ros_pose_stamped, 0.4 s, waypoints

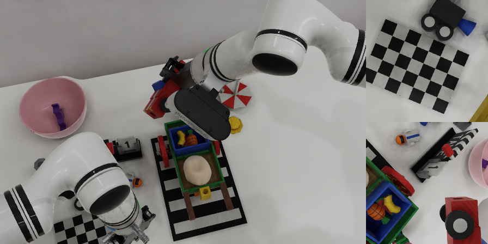R 502 -15 200, 46 29 -84, 55 65 52, 30. L 270 118 74, -1 -3 -100, 49 -87 2, 5. Camera 111 68 804, 45 -11 -89, -25 -97 0
right_pose: {position: {x: 0.5019, y: -0.0149, z: 0.1998}, orientation: {x: 0.352, y: 0.892, z: 0.228, w: 0.168}}
right_gripper: {position: 0.0299}
left_pose: {position: {x: 0.2698, y: 0.1177, z: 0.0744}, orientation: {x: 0.968, y: 0.252, z: -0.009, w: 0.014}}
left_gripper: {position: 0.0051}

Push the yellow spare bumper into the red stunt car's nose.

right_pose: {position: {x: 0.4580, y: 0.0146, z: 0.1950}, orientation: {x: 0.315, y: 0.868, z: 0.319, w: 0.216}}
right_gripper: {position: 0.0000}
left_pose: {position: {x: 0.2815, y: 0.1204, z: 0.1348}, orientation: {x: 0.912, y: 0.397, z: -0.075, w: 0.075}}
left_gripper: {position: 0.0000}
